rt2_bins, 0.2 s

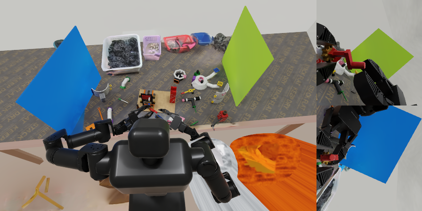R 314 -40 229, 52 85 8, 76 -51 42, 31. L 362 10 201, 53 -84 9, -60 -45 -67, 30. Camera -167 -34 1178, 49 0 -87, -3 -100 -1

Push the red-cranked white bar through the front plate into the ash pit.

0 131 135 129 126 127 127 173 128 128 129 127 128 128 255
